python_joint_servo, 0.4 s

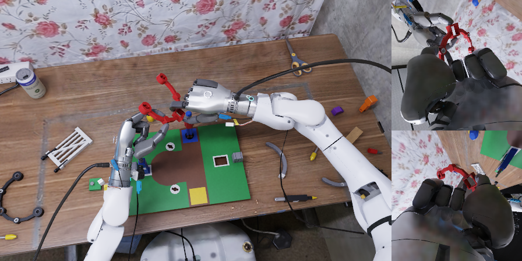R joints -22 -46 -36 -93 -48 44 -5, 559 5 265, 38 45 -81, -52 -62 -59, 28, tips -67 -146 225, -65 -185 228, -24 -140 128, -9 -151 127, 10 -155 115. L joints 61 25 20 -99 2 -30 15, 522 52 305, 22 -98 0, 97 22 12, 17, tips -64 159 206, -63 185 207, -31 151 116, -11 156 108, 6 158 101. Camera 112 38 1037, 45 -8 -89, -17 -98 0
right.servo_j([-0.376, -0.796, -0.621, -1.623, -0.841, 0.768, -0.095])
right.gripper.move(0.028)
right.move_thumb(-0.067, -0.146, 0.225)
right.move_index(-0.065, -0.185, 0.228)
right.move_middle(-0.024, -0.140, 0.128)
right.move_ring(-0.009, -0.151, 0.127)
right.move_little(0.010, -0.155, 0.115)
left.servo_j([1.057, 0.445, 0.346, -1.721, 0.036, -0.529, 0.263])
left.gripper.move(0.017)
left.move_thumb(-0.064, 0.159, 0.206)
left.move_index(-0.063, 0.185, 0.207)
left.move_middle(-0.031, 0.151, 0.116)
left.move_ring(-0.011, 0.156, 0.108)
left.move_little(0.006, 0.158, 0.101)

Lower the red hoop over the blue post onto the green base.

right.gripper.move(0.043)
right.move_thumb(-0.071, -0.140, 0.226)
right.move_index(-0.067, -0.191, 0.229)
left.servo_j([1.057, 0.445, 0.346, -1.725, 0.036, -0.531, 0.262])
left.gripper.move(0.000)
